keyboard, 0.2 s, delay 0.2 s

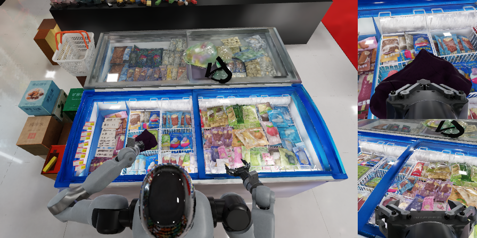R 303 1117 399, -23 57 79, 95 -2 30, 102. L -277 1207 577, 8 74 66, 99 -1 -11, 0. Camera 1480, -1 85 53, 100 2 0

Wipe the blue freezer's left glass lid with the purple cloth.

L> d4 w29 i1
